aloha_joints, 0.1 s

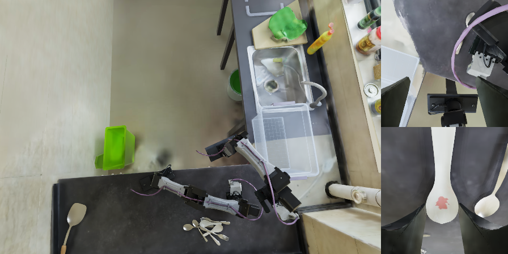R joints 51 141 126 -76 -5 -110, 321 135 20, -8 4 -100, 33 95 1, 42. L joints 12 86 110 -87 5 9, 278 280 296, 47 0 -88, 3 -100 1, 87. Camera -5 -1 1348, -16 7 -99, 41 91 0
[0.204, 1.499, 1.920, -1.510, 0.093, 0.159, 1.00, 0.882, 2.469, 2.206, -1.327, -0.089, -1.923, 0.48]

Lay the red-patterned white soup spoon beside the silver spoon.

[0.204, 1.499, 1.920, -1.510, 0.093, 0.159, 1.00, 0.880, 2.476, 2.214, -1.334, -0.096, -1.925, 0.62]
